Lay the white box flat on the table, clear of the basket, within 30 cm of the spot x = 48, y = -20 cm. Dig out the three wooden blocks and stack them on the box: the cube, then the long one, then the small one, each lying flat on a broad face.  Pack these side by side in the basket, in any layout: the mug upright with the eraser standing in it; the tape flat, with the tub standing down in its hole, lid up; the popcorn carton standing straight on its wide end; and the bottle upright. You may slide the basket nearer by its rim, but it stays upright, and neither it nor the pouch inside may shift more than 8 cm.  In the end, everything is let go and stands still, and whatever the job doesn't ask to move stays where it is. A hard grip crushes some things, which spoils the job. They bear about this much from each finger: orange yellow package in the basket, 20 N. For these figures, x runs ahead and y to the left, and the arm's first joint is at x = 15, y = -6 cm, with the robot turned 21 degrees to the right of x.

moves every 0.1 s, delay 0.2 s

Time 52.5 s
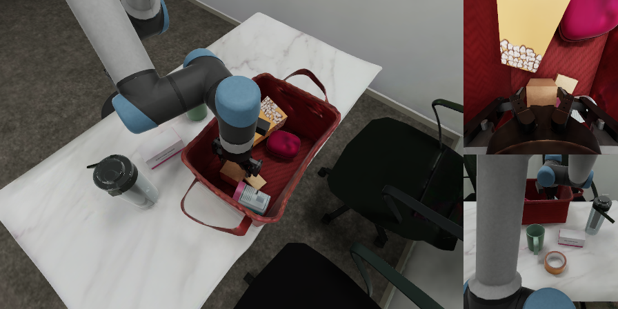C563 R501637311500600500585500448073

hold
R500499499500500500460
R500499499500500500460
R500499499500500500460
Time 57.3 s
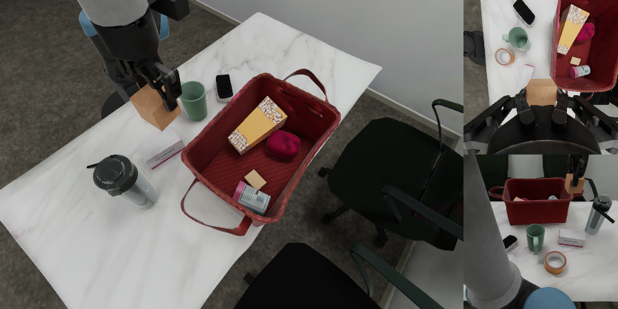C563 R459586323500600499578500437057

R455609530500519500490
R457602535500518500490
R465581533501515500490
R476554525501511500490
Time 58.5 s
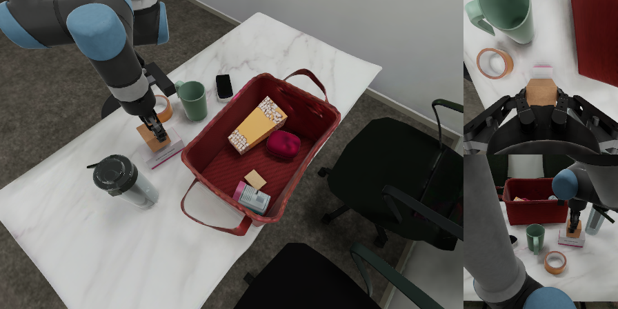C563 R444621333500600499562499421057

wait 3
R501500499
R501501498
R501502498
R501503497
R502503497
R502503496
R502503496
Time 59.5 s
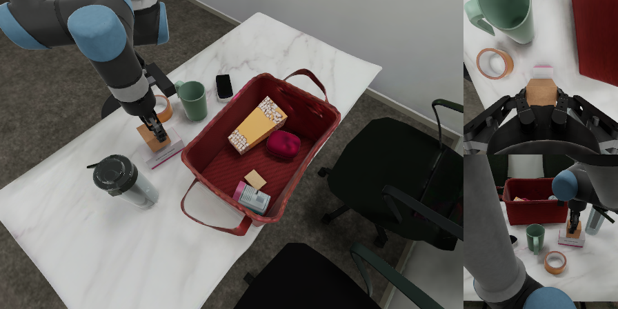C563 R444622333500600499562500421057

R502503496
R502504497
R502504498
R502503498
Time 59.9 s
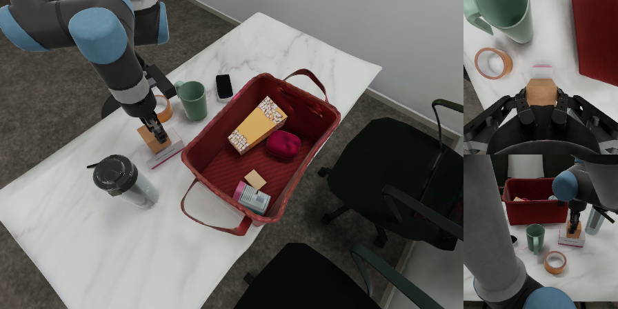C563 R444623333500600499562500421057

R501504499
R501504499
R501504499
R501505500
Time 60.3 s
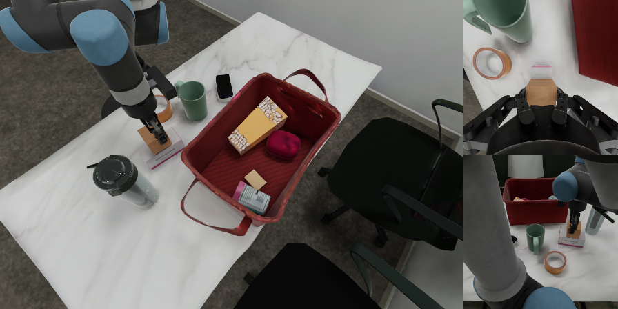C563 R445623332500600499562499421057

R501505500
R501505501
R500506501
R500506501
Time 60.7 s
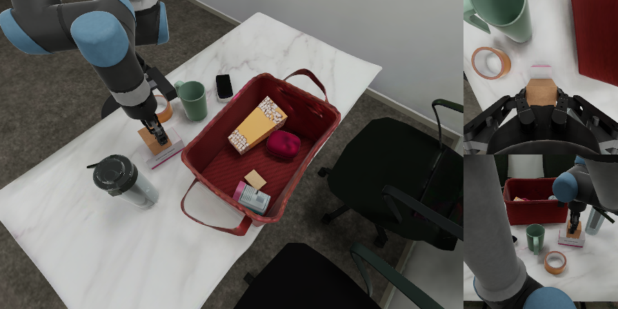C563 R445624332500600499562499421057

R500506501
R500506501
R501506501
R501505501
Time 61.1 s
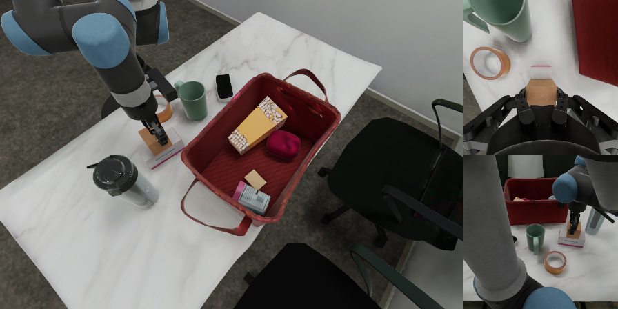C563 R445624332500600499562499421057

R500500500
R500500500
R500499501
hold
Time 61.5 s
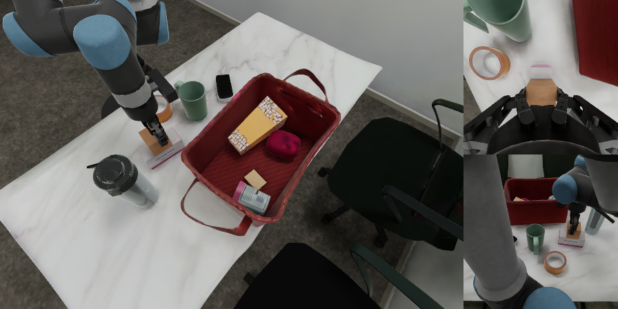C563 R445625332500600499562499421057

R500499500500500500528
R500499500500500500528
R500499499499500500528
R500499499499500500528
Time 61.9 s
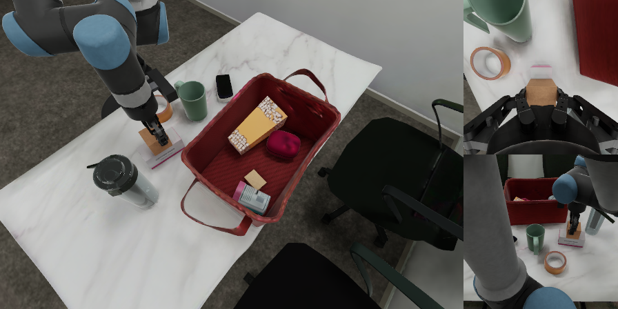C563 R445625332500600499562500421059

R500499499500500500524
R500500500500500500509
hold
hold
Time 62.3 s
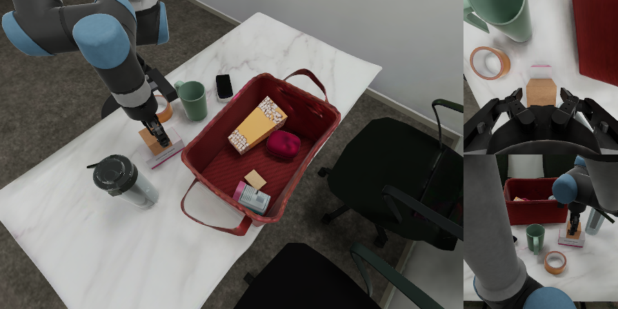C563 R445624332500600499562499421085

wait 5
R500486500
R500472500
R500459500
R500450500
R508444501504499499500
R515442502508497497500
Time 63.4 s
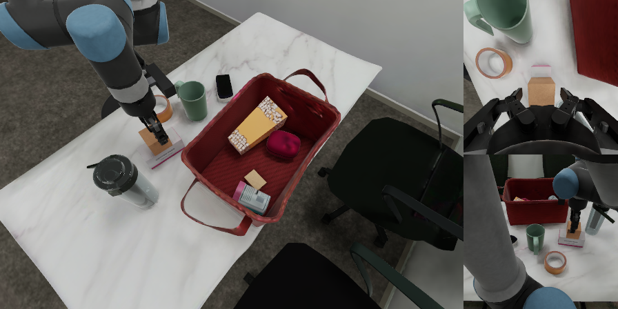C563 R445618332500600499562500421085

R525440504512496496500
R533439505514495495500
R540439507516495495500
R544439508517495495500
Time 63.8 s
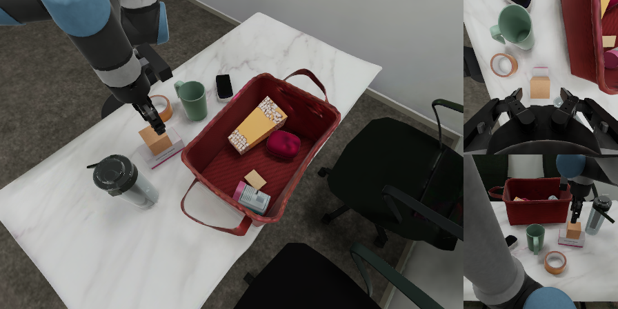C563 R448604332502600506563504423085

R548439508517495495500
R550440509518495494500
R553440509518495494500
R555440509518495494500
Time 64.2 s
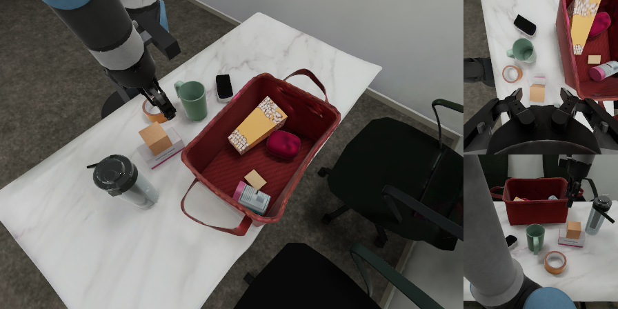C563 R460588334506597522567512427085

R557440510518494495500
R558440510518494495500
R560440510517494495500
R561440510517494495500
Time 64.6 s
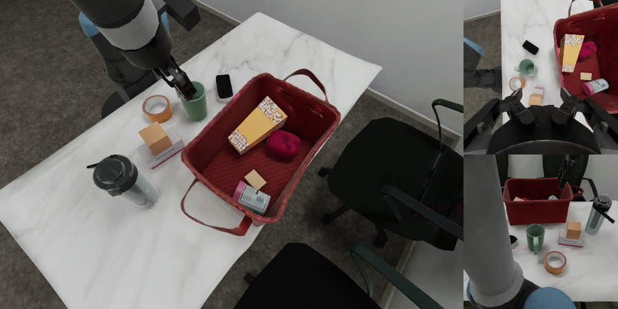C563 R474573336509593536571519432085

R547455508513496496500
R533470505509497497500
R519484503506499498500
R510493501503499499500
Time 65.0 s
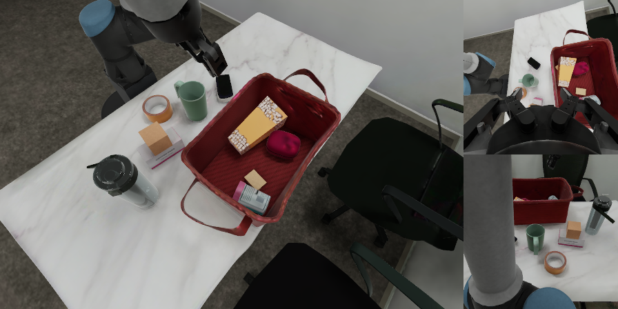C563 R485562338511588546574524437085

R505497501
R503499500
R502500500
hold
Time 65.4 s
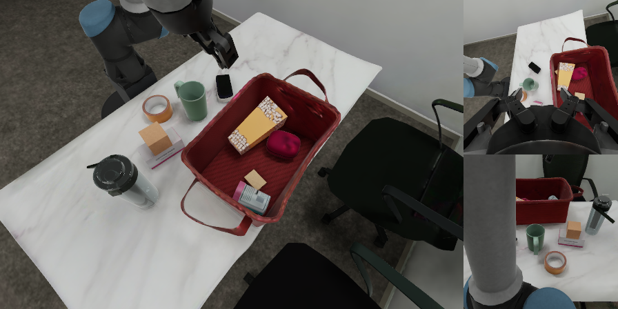C563 R487560338511587548575525438085

hold
R504507498
R514525495
R530551491
R546582490
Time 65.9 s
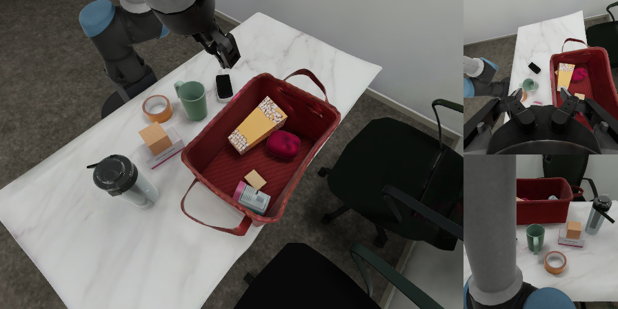C563 R488562338511587549575525439085

R559609493
R549592496
R553605504
R553610512
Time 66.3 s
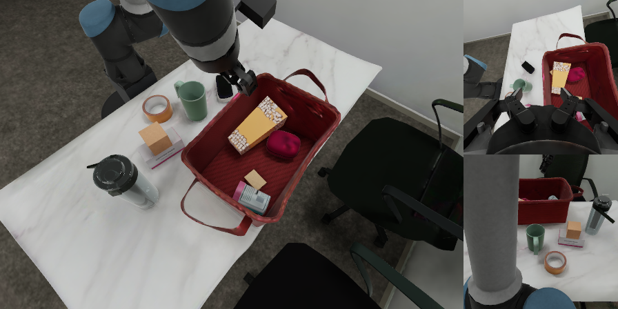C563 R500583335511587548575524439085

R553616519
R541592518
R534582521
R524562518
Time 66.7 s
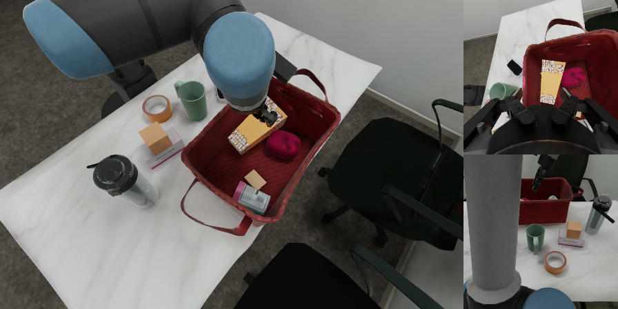C563 R512605338511587548575524439085

R515543514
R509527509
R504515506
R501508503
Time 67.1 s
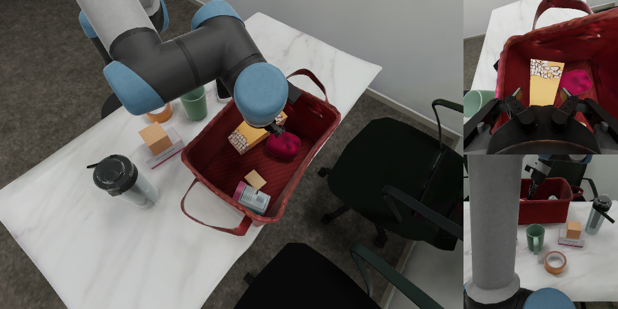C563 R517619341511587548575524439085

R499505502
R499503501
R499502501
hold
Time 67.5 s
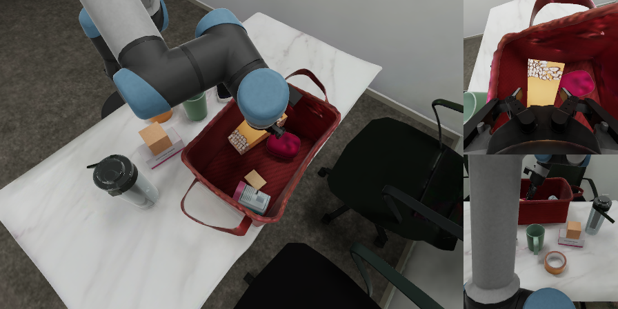C563 R518620342511587549575525439085

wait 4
R500500500
R500501500
R500502500
R500503501501501500500
R500504501
R500504501
R500505501
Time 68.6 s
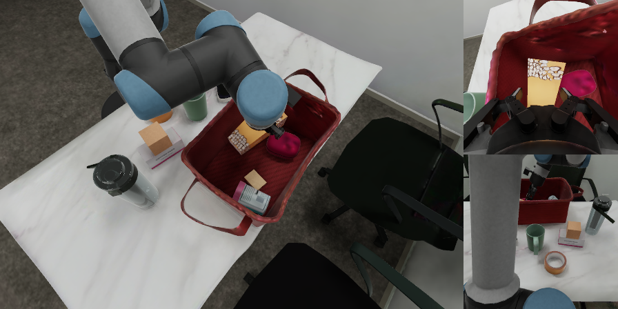C563 R518621342511586549575525438085

R500505501
R500505501
R500505501
R500505501
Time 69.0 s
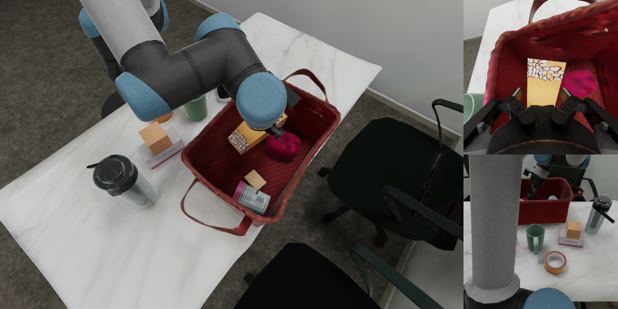C563 R518622343511586549574525438085

R500504501
R500504501
R500504501
R500505501500501499500
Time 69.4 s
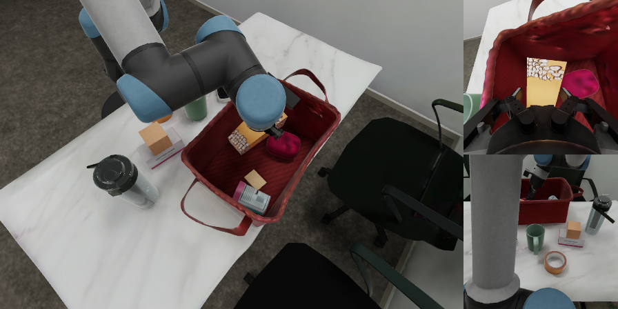C563 R518623343511586549574525438085

R501505501
R501505501
R501505501
R500504501
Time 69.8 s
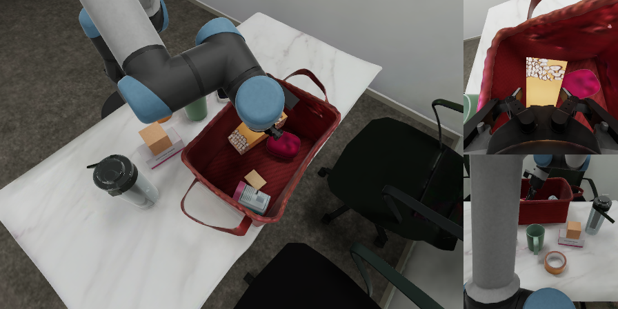C563 R518624343512586549574525438085

R500504501
R500504501
R500505501501500500500
R500505501
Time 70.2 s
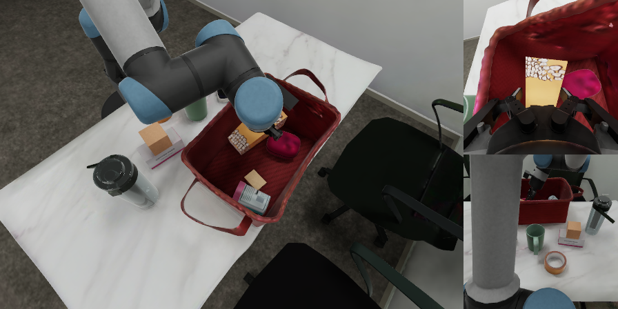C563 R518625343513586549574525438085

R500505501
R500505501
R500505501501501499500
R500505501
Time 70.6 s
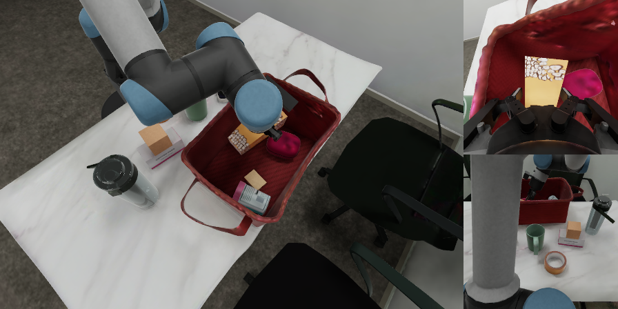C563 R518626344512586550574525438085

R500505501
R500504500
R500504500
R500504500
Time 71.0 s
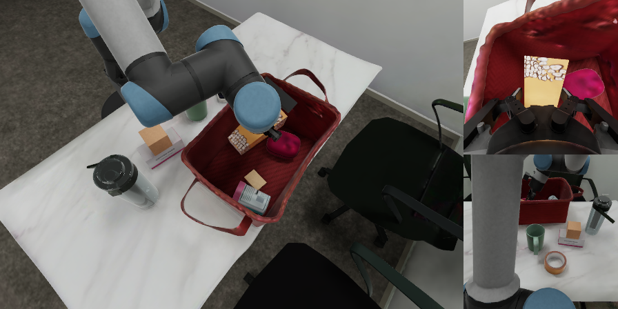C563 R518627344513586550574525437085

R500505500
R500505500
R500505500
R500505501
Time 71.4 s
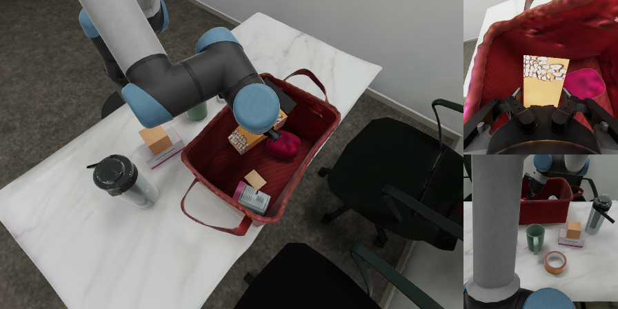C563 R518628344514586550574525437085

R500504501
R500504500502501498500
R501503499503502496500
R501503498503503494500
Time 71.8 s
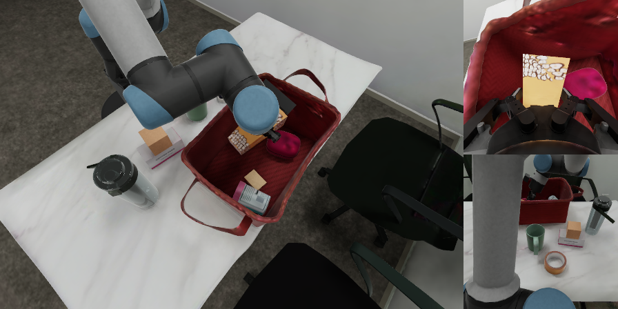C563 R518629344514586550574525437085

R501503497504503493500
R500503496504503493500
R500503496504503492500
R500503496504503492500
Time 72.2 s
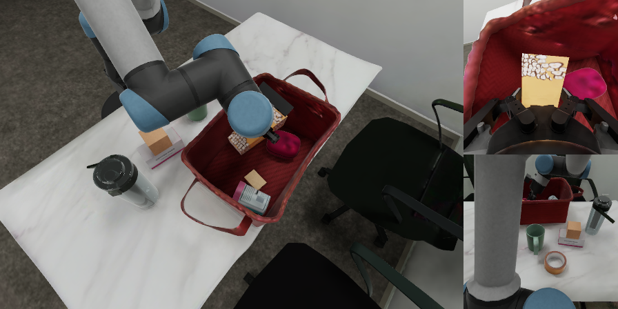C563 R518630344519583552574523436085

R500502497503502493500
R500502497503502493500
R500502497503502493500
R500502496504502493500
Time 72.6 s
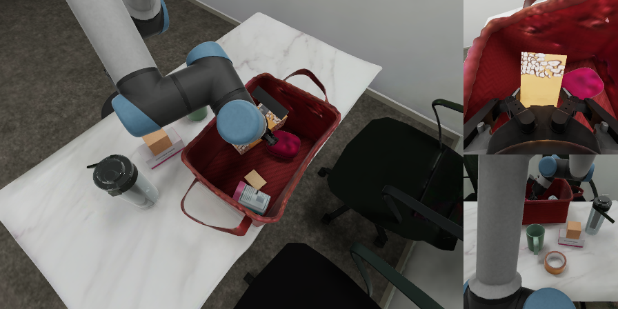C563 R519630343525580554574521435085

R500503496504503493500
R500503496504503492500
R500503496504503492500
R501503496504503492500
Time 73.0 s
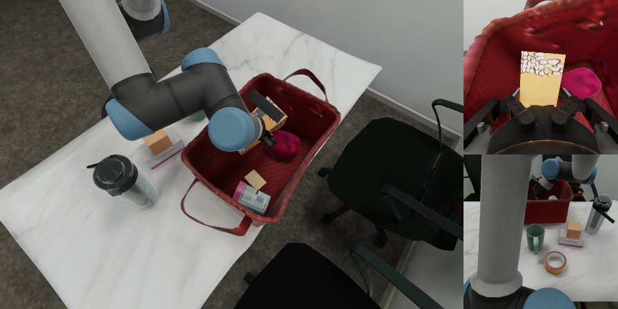C563 R519631343531577556573518434085

R500502497503502493500
R500502497503501495500
R500501498502501497500
hold
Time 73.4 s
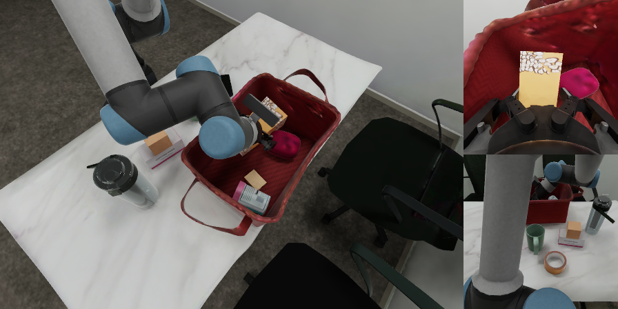C563 R519631342536573557573516434085

hold
hold
hold
hold
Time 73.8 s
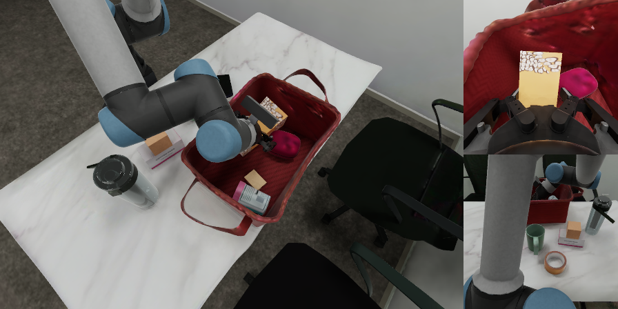C563 R519631342538572558573516433085

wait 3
R500500500499500500485
R500500500499500500485
R500500500499500500485
hold
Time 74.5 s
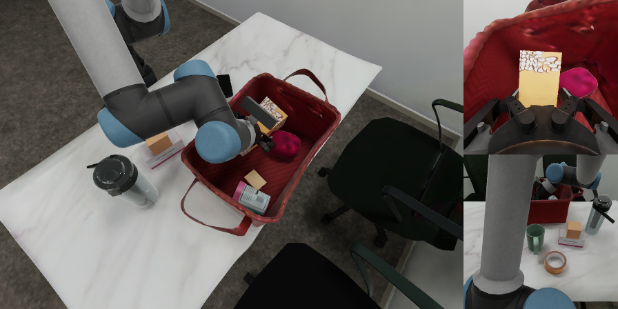C563 R519632342538572558573516433079

hold
hold
hold
hold
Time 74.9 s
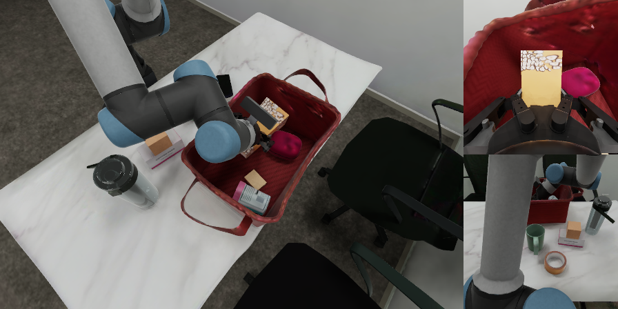C563 R519631342538572558573515433070

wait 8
R500479500
R500459500
R500440500
R501426500
R501418500
R501415500
R501413500
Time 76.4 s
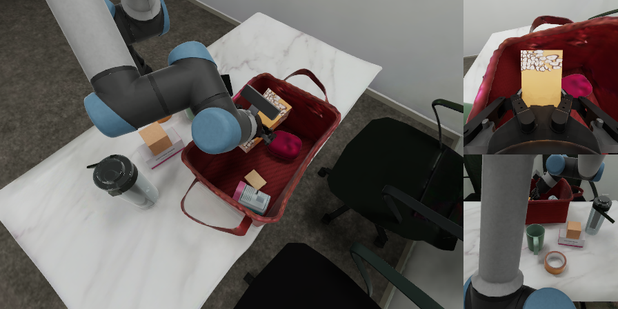C563 R519616342538572558573516433070

R501412500
R500419508493498504500
R499425515486496508500
R499431526479494511500
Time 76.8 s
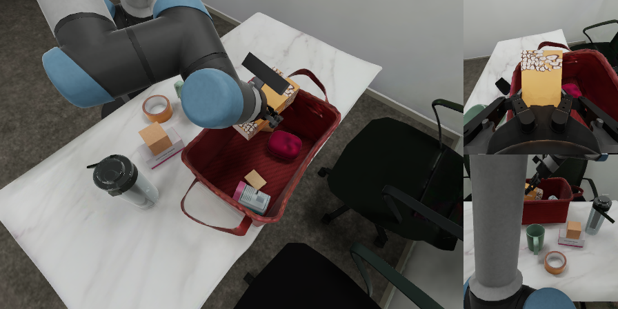C563 R519599342537573558573516433070

R498434533475493513500
R498436540472492514500
R498437544471492515500
R498437547470492515500
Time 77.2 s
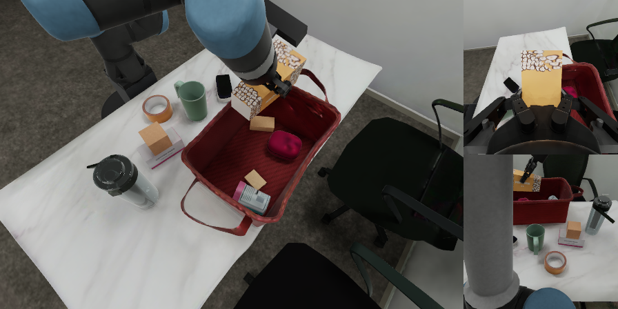C563 R518583348527584547575512435070

R498436550470492515500
R498436552470493515500
R498436554470493515500
R499450542477494511500
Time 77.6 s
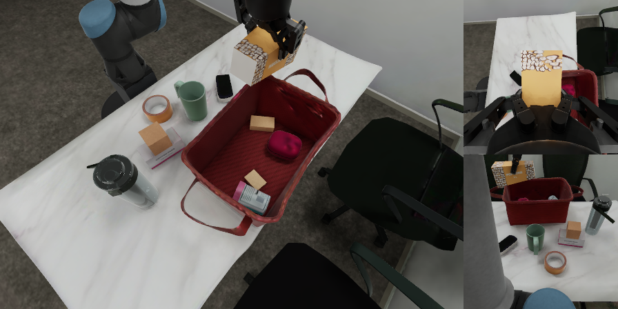C563 R518570359511596526578508438070

R499464530484496507500
R499477517490498504500
R500486509495499501500
R500490505
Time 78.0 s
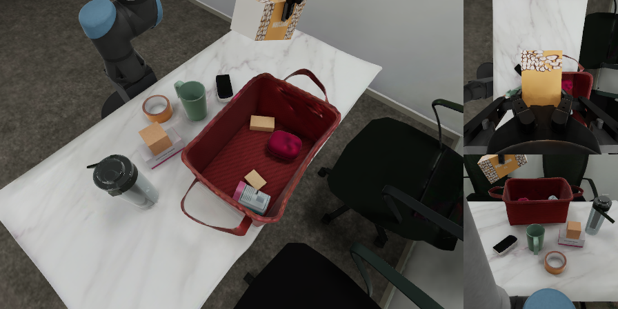C563 R518559369501600509580504440070

R500493503
R500494502
R500496501
hold
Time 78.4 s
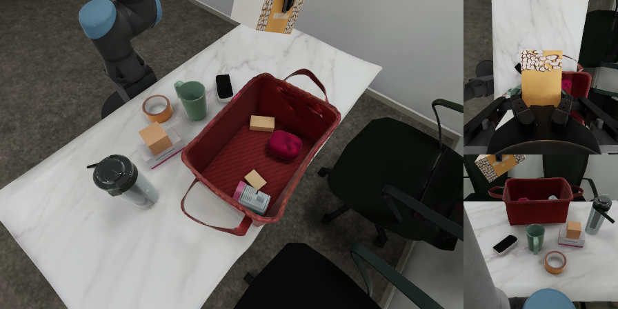C563 R518557370501600507580503441070

hold
hold
R500502499
R500502499
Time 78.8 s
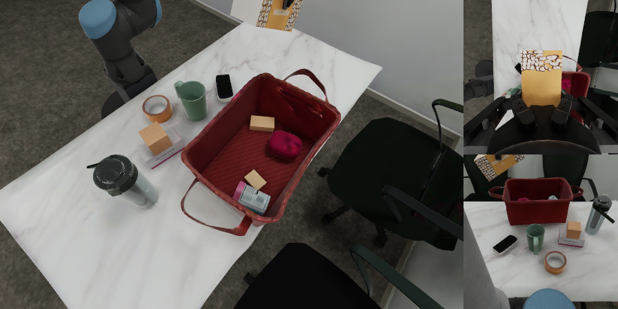C563 R518557370501600507580503440070

R500502499
R500502499
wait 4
R501506503500500502500
R502518510499500507500
R505536522497501514500
R506556537493501521500
R506576553488500529500
R505591567482499534500
R502601578474497537500
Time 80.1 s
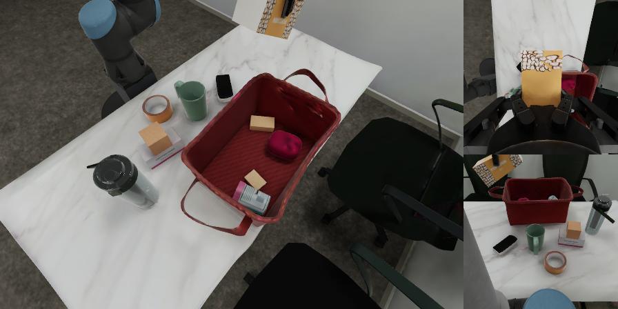C563 R519566376489599504579511440070

R500579563478496529500
R497581569472493528500
R495580573466489526500
R493584581459485524500
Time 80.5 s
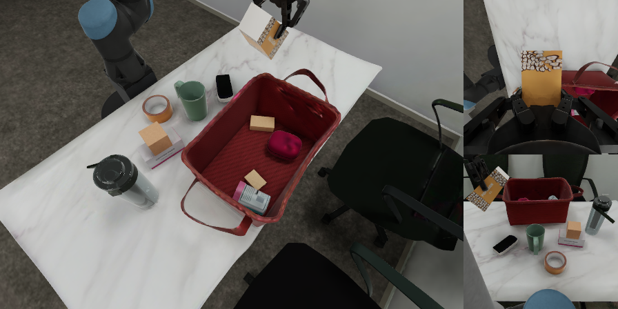C563 R520588392462592487576522438070

R492584586454480520500
R492579586452476514500
R492570583454473509500
R493560575459473504500
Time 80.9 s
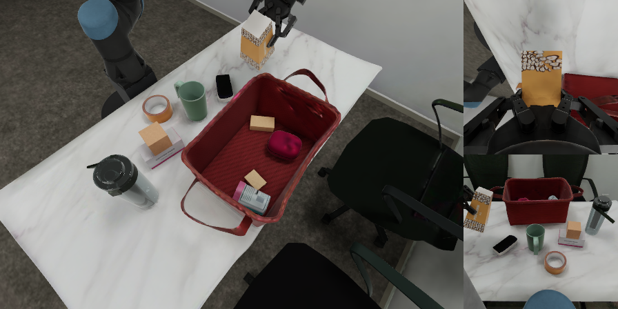C563 R518610414450570449580516443070

R494548564467475501500
R496535548476480499500
R497522532485486499500
R498513519491492499500
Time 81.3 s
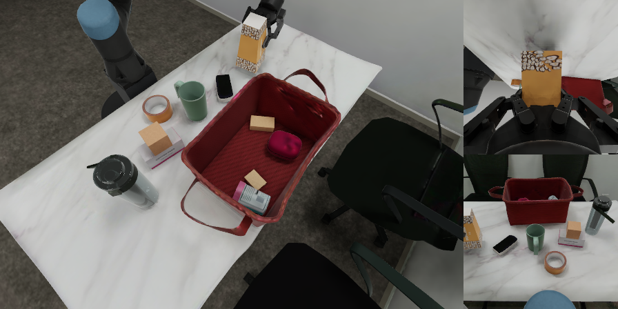C563 R517621428460551424590504456070

R499507510495496499500
R499504505497498500500
R500502503
hold
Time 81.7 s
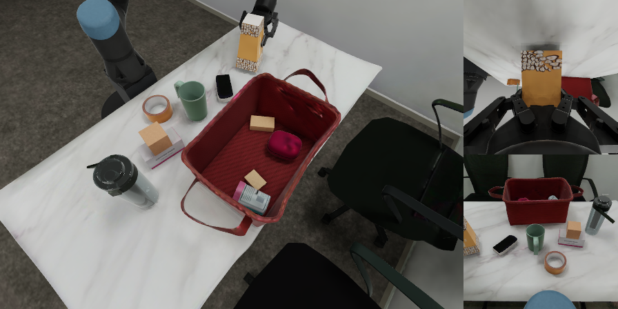C563 R517624432466545418592500461070

hold
hold
hold
hold
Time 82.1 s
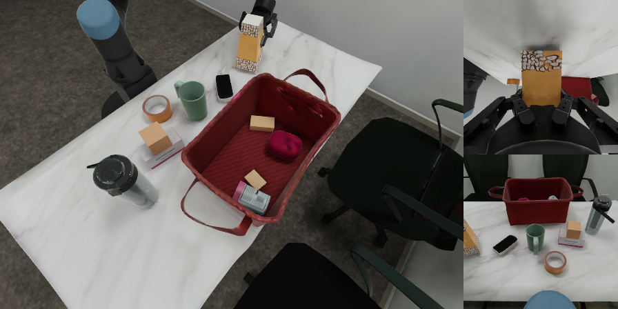C563 R516625433466544417593500462070

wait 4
R500501500
hold
R500502500
R500503500
R500504500
R499504500
R499504500501501500500
R499504500
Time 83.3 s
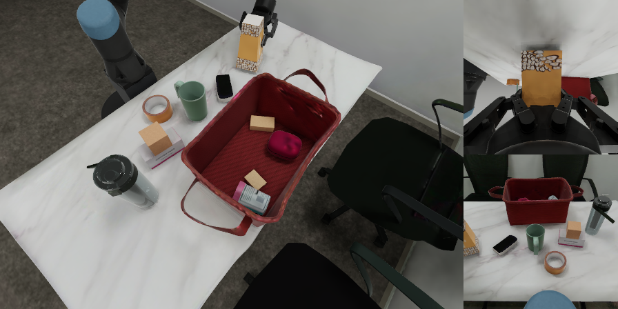C563 R517625433466545417593500462070

R499504500
R499504500
R499505500
R499504500
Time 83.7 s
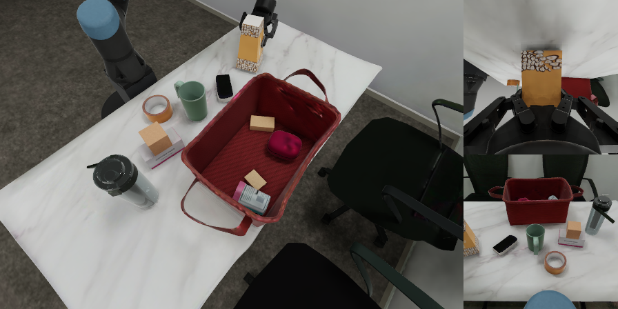C563 R517626433466545418592500462070

R499504500500501501500
R499503500
R500503500
R500502500
